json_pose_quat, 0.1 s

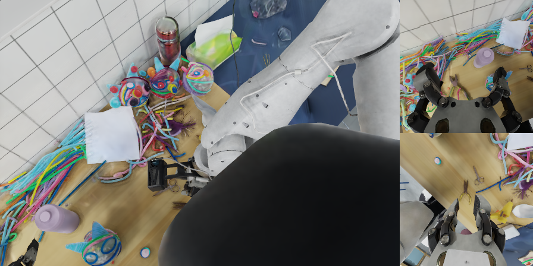R 314 -58 171, 15 39 -91, 78 -61 -14, 35. L 456 343 236, 77 -23 -59, -28 -96 1, 120. Camera 164 27 1016, 26 -24 -94, -68 -74 0
{"right": {"position": [0.314, -0.058, 0.171], "rotation": [0.150, -0.885, -0.414, -0.152], "gripper": 0.035}, "left": {"position": [0.456, 0.343, 0.236], "rotation": [0.067, 0.884, -0.126, 0.445], "gripper": 0.120}}

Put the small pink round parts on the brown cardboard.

{"right": {"position": [0.302, 0.007, 0.146], "rotation": [0.147, -0.876, -0.437, -0.141]}}
